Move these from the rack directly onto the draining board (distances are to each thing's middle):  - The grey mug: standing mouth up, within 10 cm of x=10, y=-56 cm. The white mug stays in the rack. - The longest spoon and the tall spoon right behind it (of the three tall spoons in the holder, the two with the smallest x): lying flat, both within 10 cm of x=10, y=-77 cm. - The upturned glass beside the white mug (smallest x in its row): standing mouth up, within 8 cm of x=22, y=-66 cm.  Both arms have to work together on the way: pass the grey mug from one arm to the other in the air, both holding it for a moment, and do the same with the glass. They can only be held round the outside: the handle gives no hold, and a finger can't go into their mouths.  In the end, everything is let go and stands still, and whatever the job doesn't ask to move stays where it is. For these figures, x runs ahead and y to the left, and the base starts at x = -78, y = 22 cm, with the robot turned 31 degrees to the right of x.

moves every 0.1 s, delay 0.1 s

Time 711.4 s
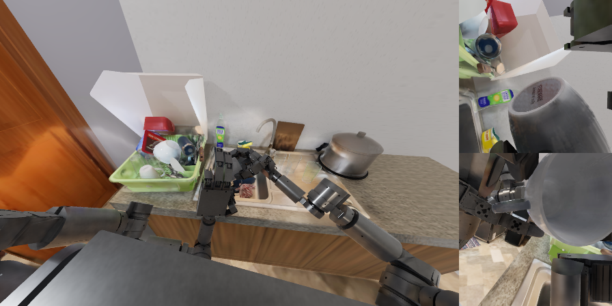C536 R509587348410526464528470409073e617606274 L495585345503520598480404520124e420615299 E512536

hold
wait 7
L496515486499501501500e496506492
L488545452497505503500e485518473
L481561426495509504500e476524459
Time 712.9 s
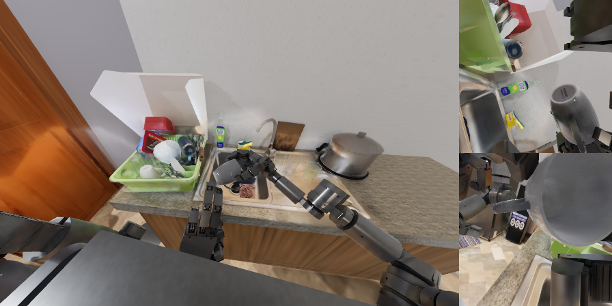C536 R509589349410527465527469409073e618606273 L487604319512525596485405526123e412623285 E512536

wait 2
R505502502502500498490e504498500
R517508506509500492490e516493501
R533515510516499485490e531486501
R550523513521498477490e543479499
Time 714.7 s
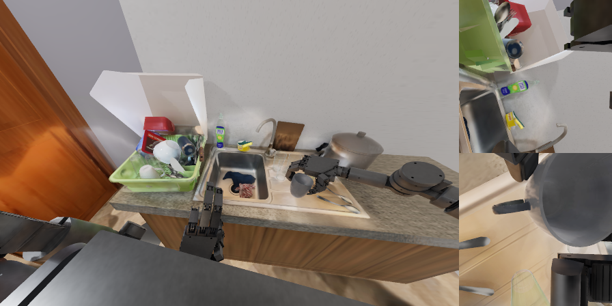C536 R592614356499600497534498406073e663571261 L487604319512525596485405526123e412623285 E512536

hold
R500512501e498509499
R499535500501502498490e496520498
R498539498500503497490e496519497
R499520498e498509499
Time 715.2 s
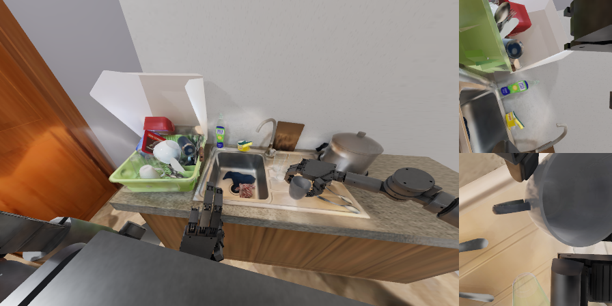C536 R592622356501600498533498405073e662575261 L487604319512525596485405526123e412623285 E512536

R500503501
hold
hold
hold
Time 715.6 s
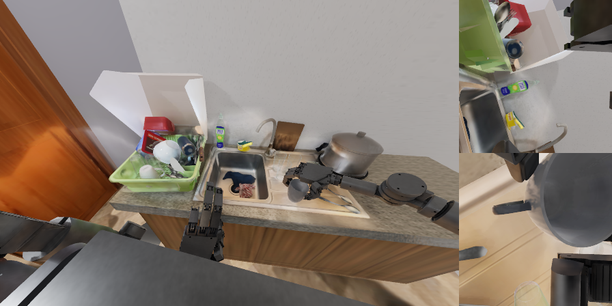C536 R591625356501600498532498405073e662577261 L487604319512525596485405526123e412623285 E512536

hold
R500501500500500500540
R500500500500500500540
R500500500500500500540
R500500500500500500512
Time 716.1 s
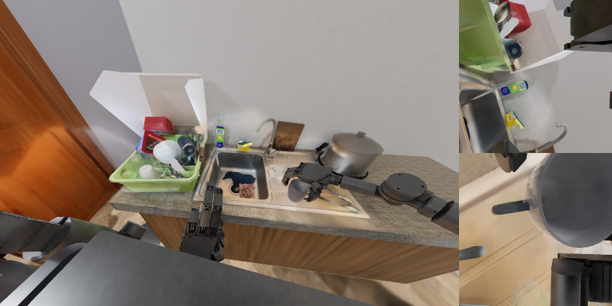C536 R591625356501600498532498405099e662577261 L487604319512525596485405526123e412623285 E512536

R500500499500500500508
hold
hold
hold
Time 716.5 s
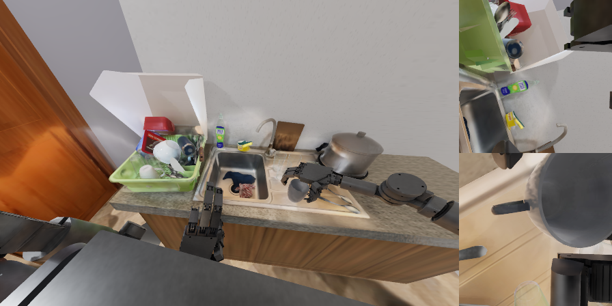C536 R591625356501600498532498405107e662576260 L487604319512525596485405526123e412623285 E512536

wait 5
R500470499501498502500e505487499
R498418492503496505500e515458495
R498411488504496504500e516452491
R501456493503498501500e508476494
R501493498
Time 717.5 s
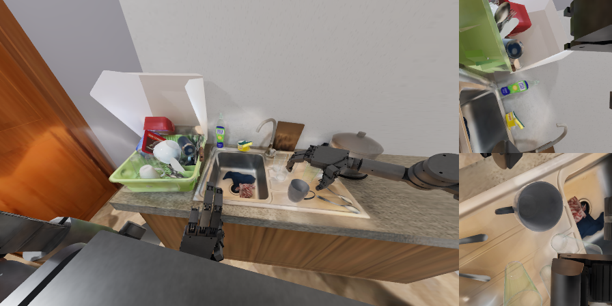C536 R590598353496600502536504407108e666564259 L487604319512525596485405526123e412623285 E512536

hold
hold
hold
L497501502499500500500e496500501
L491502507496500499500e490499504
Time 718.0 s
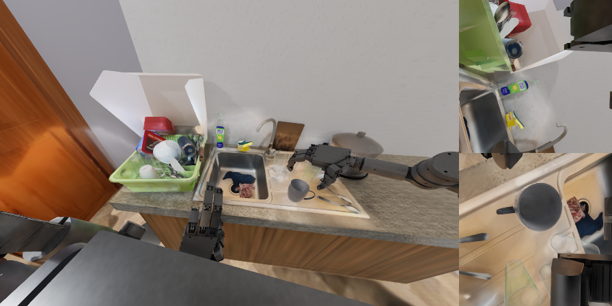C536 R590597352496600503537504407108e666563258 L487604319512525596485405527123e411622285 E512536

L482504514494501498500e483498507
L474506521491502497500e475496510
L466507525489502496500e469494513
L460506527487502495500e464491514
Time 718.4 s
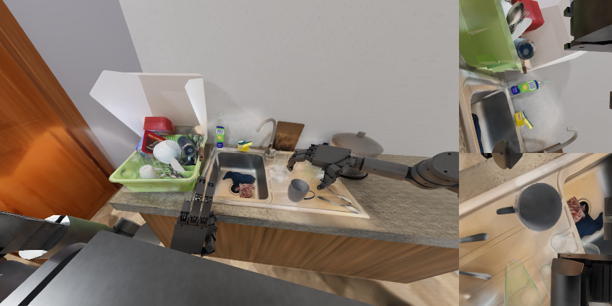C536 R590597352496600503537504407108e666563258 L479606326515535592482409538123e403621288 E512536

L456505529485502494500e460487514
L454504529484502493500e458483513
L452501527484501493500e457479512
L452499523484501493500e457476511
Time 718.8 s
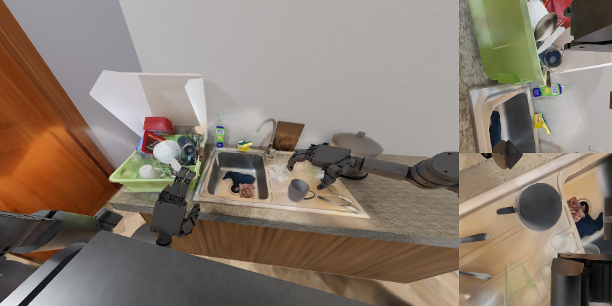C536 R590597352496600503537504407108e666563259 L460608339523554581475423558123e386615294 E512536

L453497520484501492500e459473508
L456494516484500492500e461472506
L460492511485499492500e465471503
L465491507487499492500e470472501
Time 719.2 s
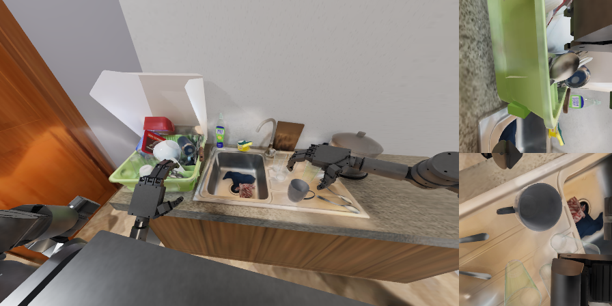C536 R590597352496600503537504407108e666563259 L440606346532568566467443575123e368603297 E512536

L471491505489500493500e474474500
L477492503491500495500e479478499
L483494501494499496500e486484499
L490497500496499498500e493491499
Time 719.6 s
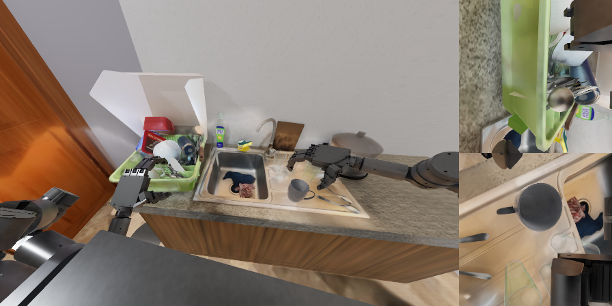C536 R590597352496600503537504407108e666563259 L429602348539574555462459583123e358594297 E512536

L497499500e497496499
hold
hold
hold
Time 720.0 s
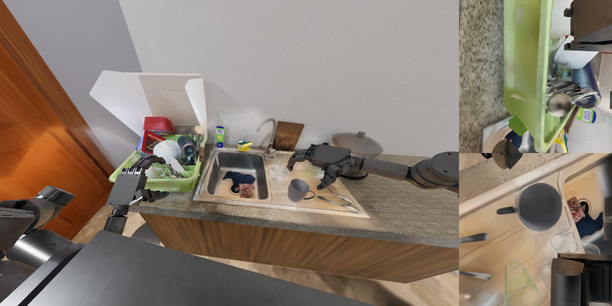C536 R590597352496600503537504407108e666563259 L427602348540575553461462584123e357592297 E512536

hold
L499510501e501503499
L498530503e504509496
L497533503e505511495
L498516501e502505497
L499503500
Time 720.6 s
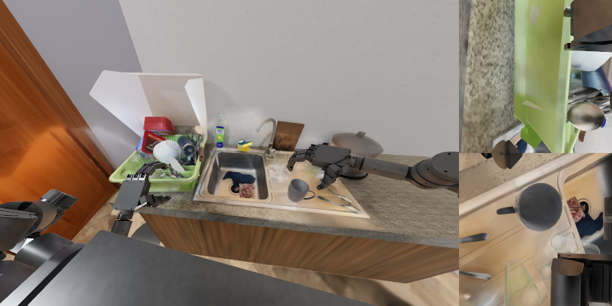C536 R590597352496600503537504407108e666563259 L426612349539575553461462584123e358594296 E512536

hold
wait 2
L502500505
L504500509
L503499510
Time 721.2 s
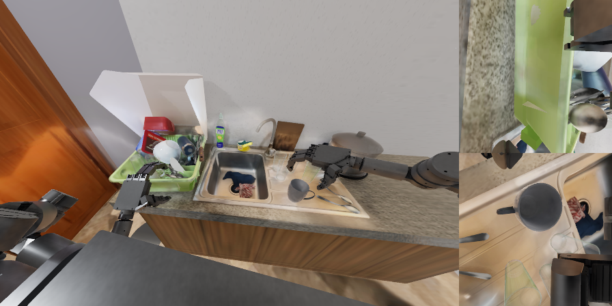C536 R590597352496600503537504407108e666563259 L427612350539575553461461584123e358595296 E512536

L500499510
L499500506
L499500506
L499499508
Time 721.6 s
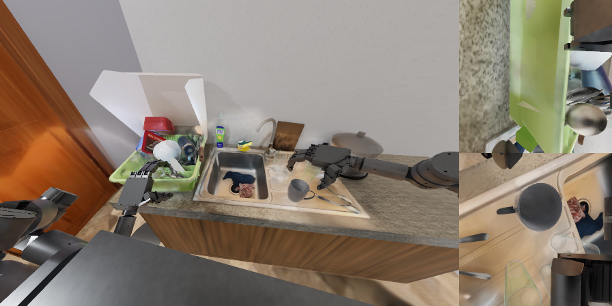C536 R590597352496600503537504407108e666563259 L427612354540575553461462584123e358594297 E512536

L499499507
L500499506
L499499506
L499500506
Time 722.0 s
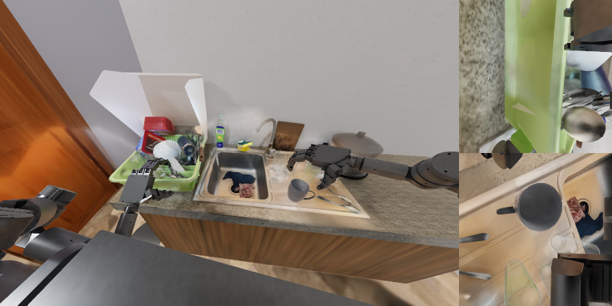C536 R590597352496600503537504407108e666563259 L427611357540575553461462584123e358593298 E512536

L499500505
L500500504
L500500504
L499499504
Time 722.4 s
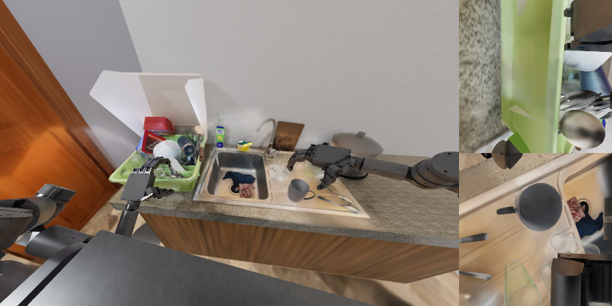C536 R590597352496600503537504407108e666563259 L427611359540575553461462584123e358592299 E512536

L499499504
L500500503
L500500503
L499500502
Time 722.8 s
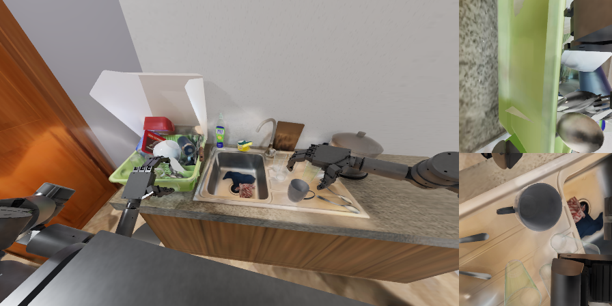C536 R590597352496600503537504407108e666563259 L427611360540575553461462584123e358591299 E512536

L499500502
L500500503
L500500503
L500500502
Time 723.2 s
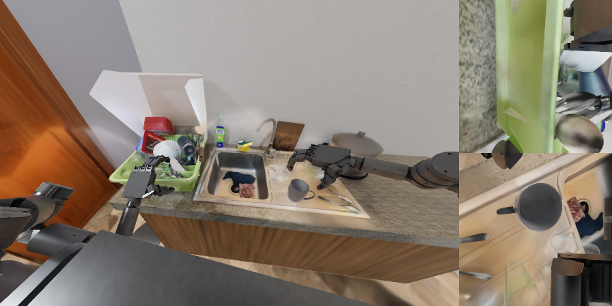C536 R590597352496600503537504407108e666563259 L427611361540575553461462584123e358591300 E512536

L500500502
L499499502
L499499502
L500500503
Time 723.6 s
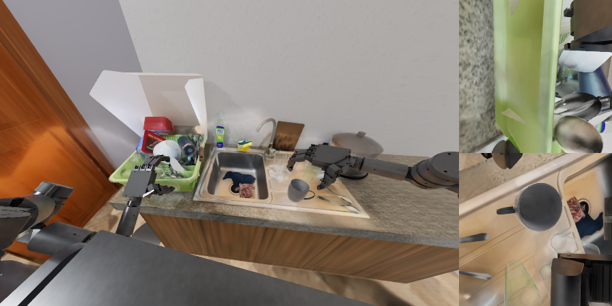C536 R590597352496600503537504407108e666563259 L426611362539575553461462584123e358591300 E512536

L500500503
hold
hold
hold
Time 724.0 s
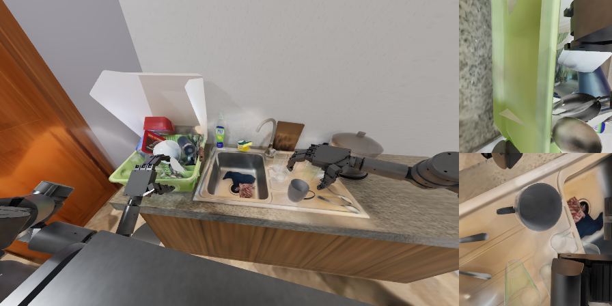C536 R590597352496600503537504407108e666563258 L426611363540575553461462584123e358591300 E512536

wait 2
L501500492e500503497
L504500472501501501500e498509489
L505498453e497515481
L501494446e495516476
L497491453499500498500e495512477
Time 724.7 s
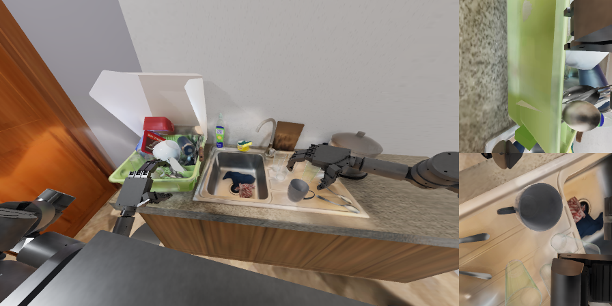C536 R590597352496600503537504407108e666563259 L427610349539575554462460583124e357594295 E512536

L496492470e496507485
L498497489e498503494
hold
hold
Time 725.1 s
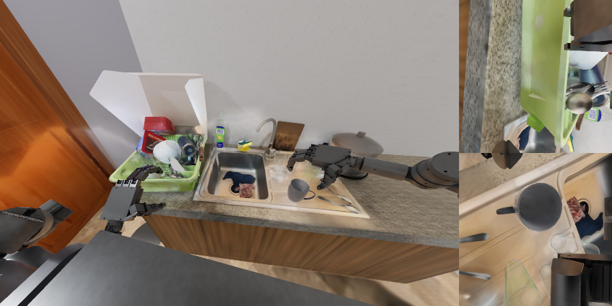C536 R590597352496600503537504407108e666563259 L426607339540575553461462584124e356598289 E512536

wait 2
L502508500e504506498
L507523500e510514494
L508526499e511516493
L503513499e506508496
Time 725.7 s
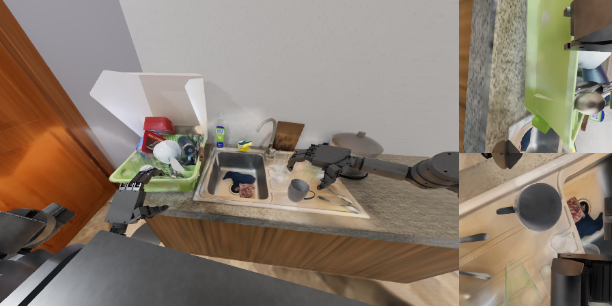C536 R590597352496600503537504407108e666563259 L428613339540574553461461584124e358600288 E512536

L500503500
hold
hold
hold
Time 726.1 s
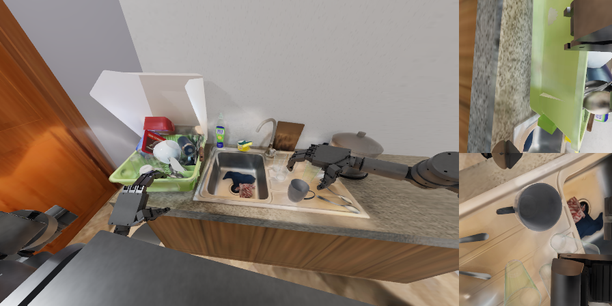C536 R590597352496600503537504407108e666563259 L429615338540575553462461584124e359602287 E512536

L502501505
L504502509
L502501511
L501500511
L500499507
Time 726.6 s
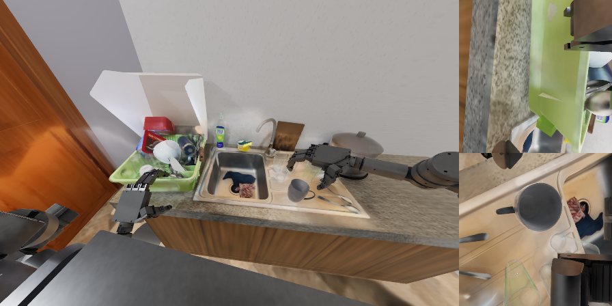C536 R590597352496600503537504407108e666563259 L430616342540575553461462584124e359602289 E512536

L499499506
L499500508
L500499507
L500499506
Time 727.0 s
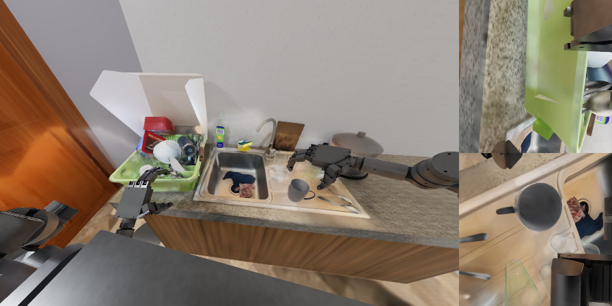C536 R590597352496600503537504407108e666563259 L429615345540575553461462584124e359601290 E512536

L499500506
L499499506
L500499505
L500500505
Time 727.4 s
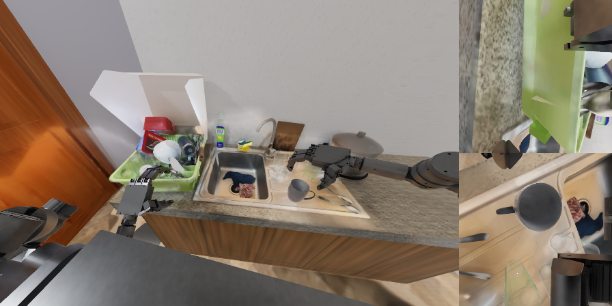C536 R590597352496600503537504407108e666563259 L429615347540575553461462584124e359600291 E512536

L499500505
L499500504
L500499504
L500499503
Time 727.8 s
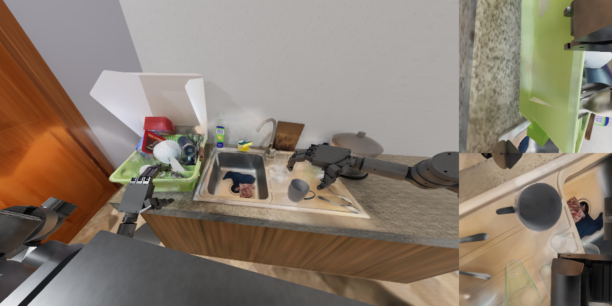C536 R590597352496600503537504407108e666563259 L429615349540575553461462584124e359599292 E512536

L500500503
L500500502
L500500502
L500500502
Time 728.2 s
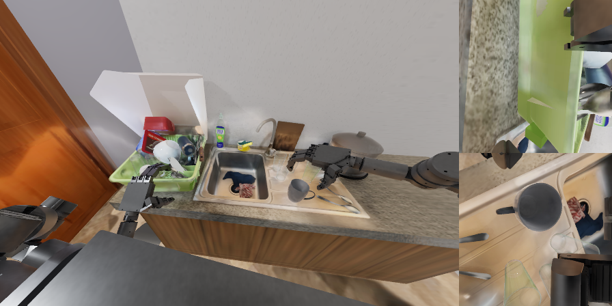C536 R590597352496600503537504407108e666563259 L429615350540575553461462584124e359599292 E512536

L500500502
L500500503
L500499503
L499499502
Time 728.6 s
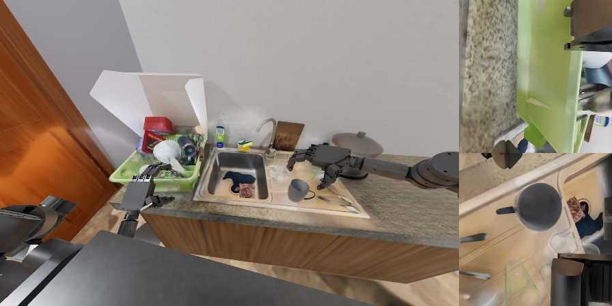C536 R590597352496600503537504407108e666563259 L429615351540575553461462584124e359598293 E512536

L499500502
L500500503
L500500503
L500500502
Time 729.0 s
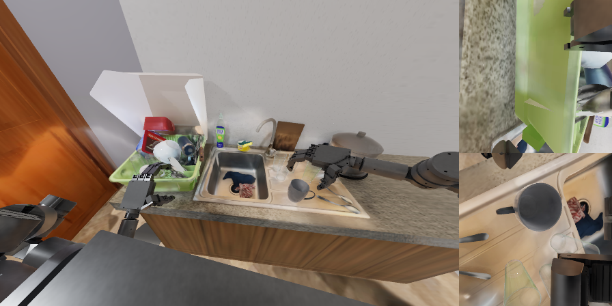C536 R590597352496600503537504407108e666563259 L429615352540575553461462584124e359598293 E512536

hold
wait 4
L500499494e499501497
L498498479e497504491
L496495465500500501500e495505484
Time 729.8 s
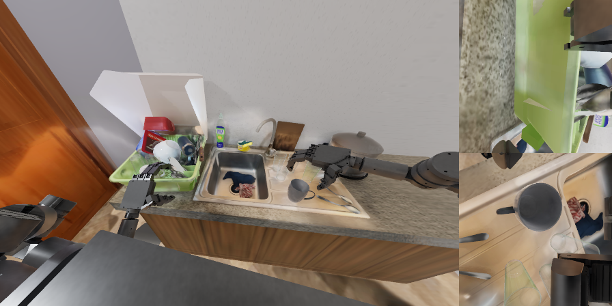C536 R590597352496600503537504407108e666563258 L429614351540575553461462584124e358598292 E512536

L495491459e493505480
L494490463e493504481
L495493476500500499500e495502487
L497497491e499501495
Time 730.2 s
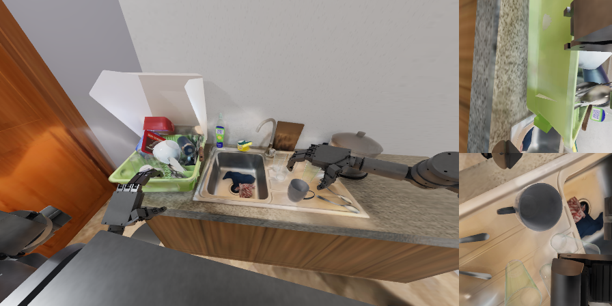C536 R590597352496600503537504407108e666563259 L427611336540575553461461584124e356600285 E512536

hold
hold
hold
hold
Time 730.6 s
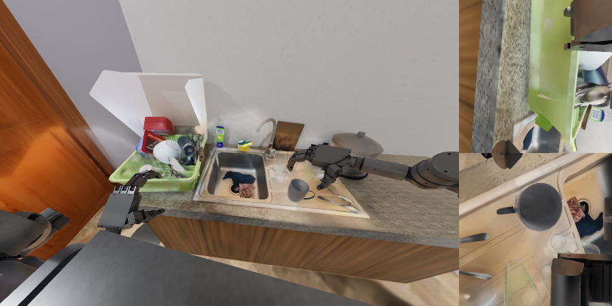C536 R590597352496600503537504407108e666563259 L426611334540575553461461584124e356600284 E512536

hold
hold
hold
hold
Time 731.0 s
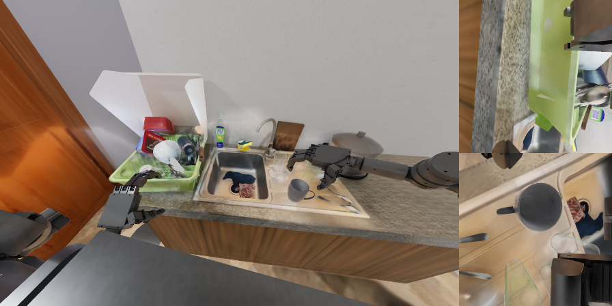C536 R590597352496600503537504407108e666563259 L426611334540575553461461584124e356600284 E512536

hold
hold
hold
hold
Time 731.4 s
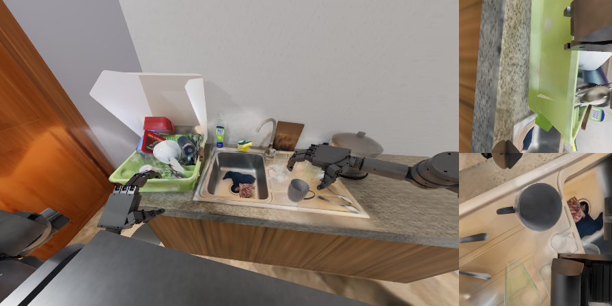C536 R590597352496600503537504407108e666563259 L426611334540575553461461584124e356600284 E512536

hold
hold
hold
hold
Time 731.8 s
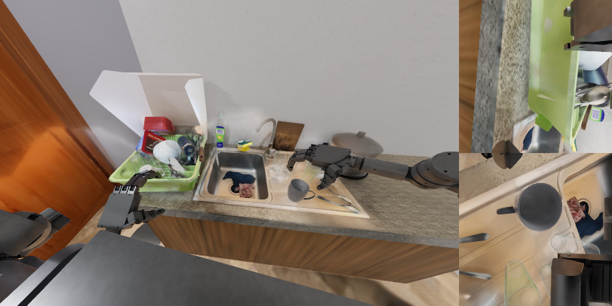C536 R590597352496600503537504407108e666563259 L426611334540575553461461584124e356600284 E512536

done
